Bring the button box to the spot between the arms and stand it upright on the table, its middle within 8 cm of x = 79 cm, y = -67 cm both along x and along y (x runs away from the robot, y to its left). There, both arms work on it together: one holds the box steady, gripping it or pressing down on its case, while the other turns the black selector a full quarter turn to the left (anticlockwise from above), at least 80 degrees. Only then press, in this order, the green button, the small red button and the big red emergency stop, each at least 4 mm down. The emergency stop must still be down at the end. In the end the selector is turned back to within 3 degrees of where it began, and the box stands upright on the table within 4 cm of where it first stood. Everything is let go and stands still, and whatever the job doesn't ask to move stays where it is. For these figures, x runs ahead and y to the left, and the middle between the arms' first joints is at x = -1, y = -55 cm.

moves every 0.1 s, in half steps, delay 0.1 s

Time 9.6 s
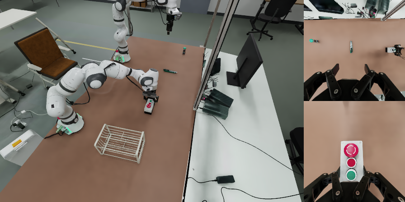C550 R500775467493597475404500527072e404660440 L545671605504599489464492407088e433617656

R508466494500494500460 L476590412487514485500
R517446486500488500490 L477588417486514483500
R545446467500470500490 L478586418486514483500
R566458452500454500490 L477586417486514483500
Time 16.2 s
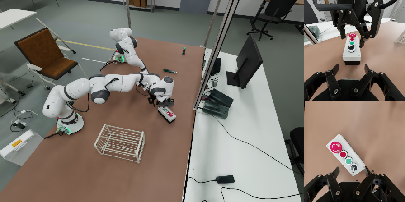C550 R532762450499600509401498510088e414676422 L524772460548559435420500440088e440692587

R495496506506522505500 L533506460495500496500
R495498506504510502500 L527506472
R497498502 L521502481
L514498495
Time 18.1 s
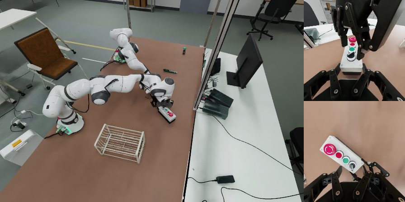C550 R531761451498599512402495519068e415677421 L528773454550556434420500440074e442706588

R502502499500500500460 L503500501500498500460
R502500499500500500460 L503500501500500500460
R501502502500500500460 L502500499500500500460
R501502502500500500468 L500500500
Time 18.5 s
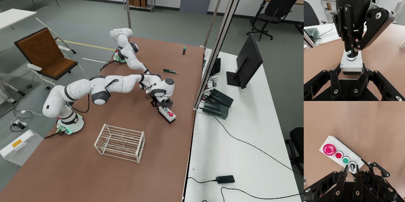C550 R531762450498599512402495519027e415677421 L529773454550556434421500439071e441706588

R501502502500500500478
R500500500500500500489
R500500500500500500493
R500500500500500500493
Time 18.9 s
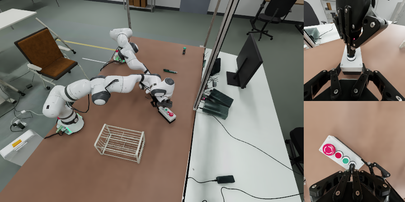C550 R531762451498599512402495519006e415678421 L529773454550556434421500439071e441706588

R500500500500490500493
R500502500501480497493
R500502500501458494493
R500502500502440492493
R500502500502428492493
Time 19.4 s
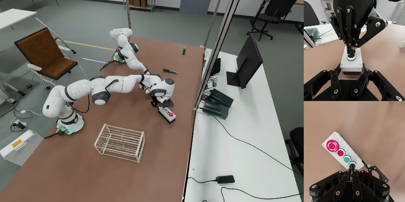C550 R531762451497599512400498496006e415678421 L528773454551556434421500439071e441706588

R500502500503422491493
R502502499503420491493
R502502499503422491493
R502502499500422490493
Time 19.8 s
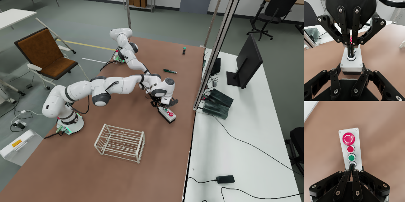C550 R531762451497599512419505441006e415679420 L528773454551556434421500439071e441706587

R502502499502422489493
R502502499503426491493
R502502499503432491493
R502502499500452493493
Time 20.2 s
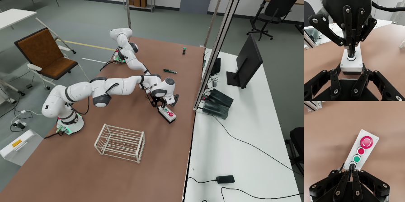C550 R531762451497599512464511407007e416680419 L528773454551556434421500439071e441706587

R503502501499472496493
R503500501501486497493
hold
hold
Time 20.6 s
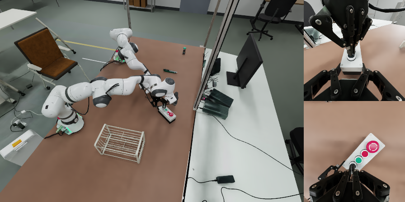C550 R531762451497599512482511402007e416681419 L528773454551556434421500439071e441706587

hold
R503500501500500500514
R503500501500500500510
R502490499500500500510
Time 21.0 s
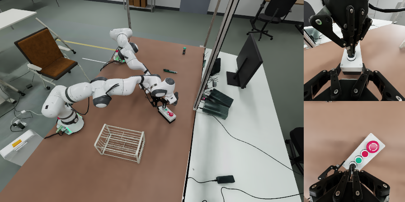C550 R531762451498599512482512402011e416681419 L528773454551556434421500439071e441706587

R496480498
R499474496505486494500
R503478493509472489500
R505492487514460481500
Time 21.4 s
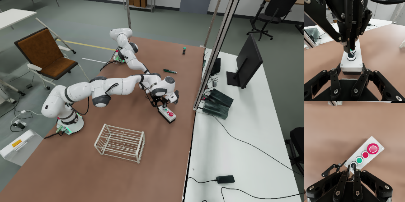C550 R532758451500599514490514401017e415678418 L528773454551556434421500439071e441706587

R509500484516452477500
R511504488517450471500
R510502486515450473500
R508500487513450469500
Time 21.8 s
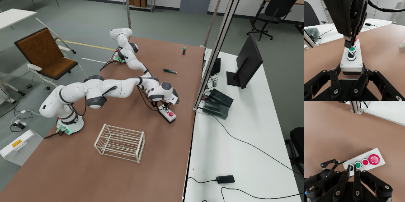C550 R535758448511596526529522407017e413668408 L528773454551556434421500439071e441706587

R509500489511452470500
R506502491509466477500
R503502493506478484500
R503500501502490492500
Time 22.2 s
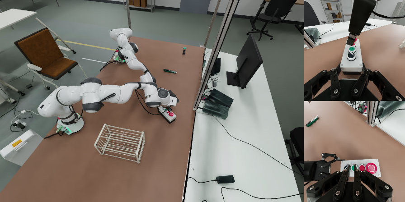C550 R537758445520591537559519422017e411666399 L528773454551556434421500439071e441706587

hold
hold
hold
R498502497
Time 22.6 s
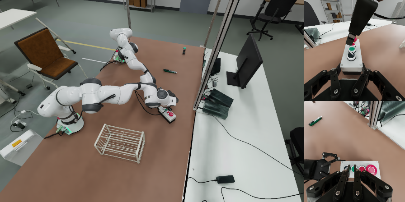C550 R537757445521590538562518424017e411666398 L528773454551556434421500439071e441706587

hold
hold
hold
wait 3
R500502500500500500483
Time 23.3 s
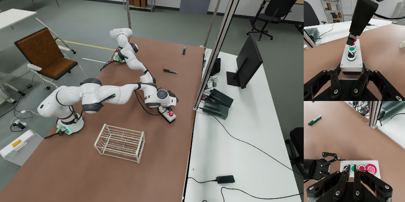C550 R537758445521590538562518423017e411666398 L528773454551556434421500439071e441706587

R500504500502500499483
R500510500502500499486
R500514500
R503516501
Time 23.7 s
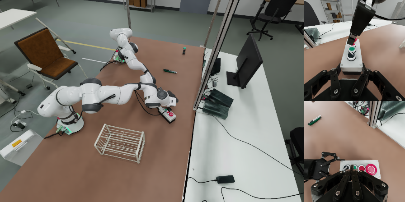C550 R537759445521590538561518423000e411666398 L528773454551556434421500439071e441706587

R503514501
R504514499
R504514499
R503512501
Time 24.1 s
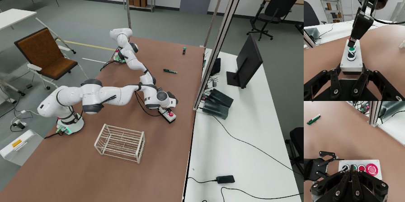C550 R537761445521590538561519423000e411667397 L528773454551556434421500439071e441706587

R503510501
R503508501
R503510501
R503512501
R503512501
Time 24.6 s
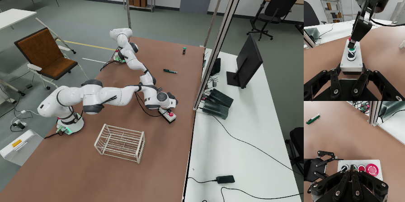C550 R537763445521590538561519423000e412668397 L528773454551556434421500439071e441706587

R503508501
R503506501
R502506499
R502506499
R502504499
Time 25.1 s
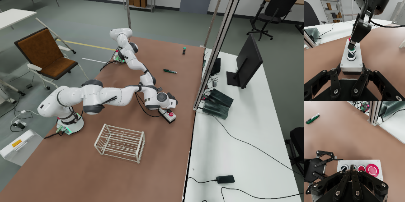C550 R537764445521590538562518423000e412668397 L528773454551556434421500439071e441706587

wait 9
R500506500
R500508500
R500506500
R500506500
R500506500
R500506500
R497508499
R497506499
R497506499
R497506499
R497506499
R497506499
R497506499
R497506499
R497506499
R497500499
R497492499
R501480494
R505470489499500498500
R512474475497502495500
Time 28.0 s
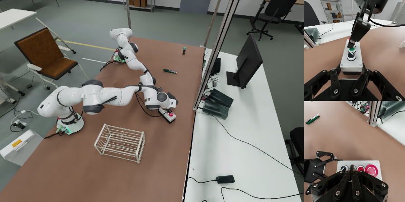C550 R538762444522590538562518423000e412668397 L528773454551556434421500439071e441706588

R518486466494502492500
R515504473494502492500
R506512488
R503512501
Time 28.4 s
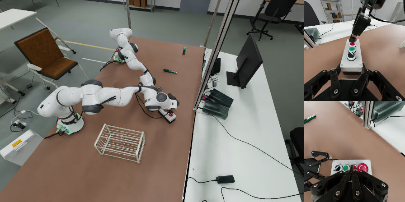C550 R541761439526590535561512422000e411668397 L528773454551556434421500439071e441706588

R503508501
R502504499
R500508500
R500506500
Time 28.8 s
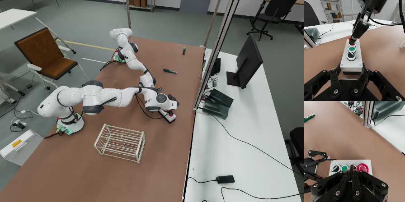C550 R542764439527590535561512422000e412669397 L528773454551556434421500439071e441706588

R499504498
R497504499
R497504499
R497504499
R497504499
R497504499
R497504499
R497504499
R497504499
R497504499
R497504499
R497504499
R497504499
R497504499
R497496499
R497488499
R499474498
R499460498
R508466487497500499500
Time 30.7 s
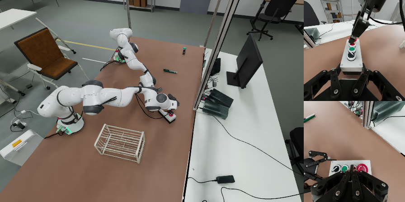C550 R542761438527590535562511422000e412669397 L528773454551556434421500439071e441706588

R517476479
R524492469498502497500
R527496469
R518504480498500497500
